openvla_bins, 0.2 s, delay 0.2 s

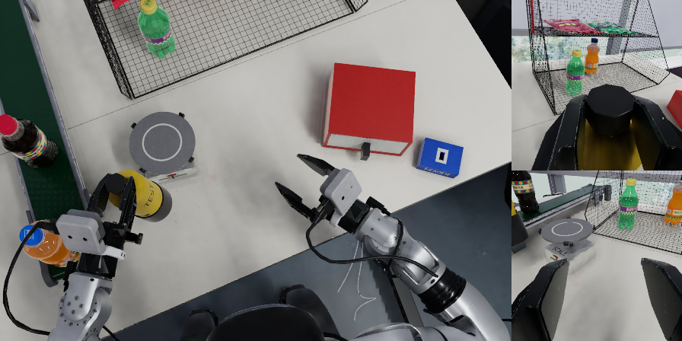R 57 4 810, -78 -56 28, 62 -75 23, 54. L -192 17 726, 17 -93 32, 98 11 -18, 30. Camera 941, 0 -29 -96

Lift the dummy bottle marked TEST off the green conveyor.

128 128 128 128 128 128 172 147 128 139 125 124 134 0
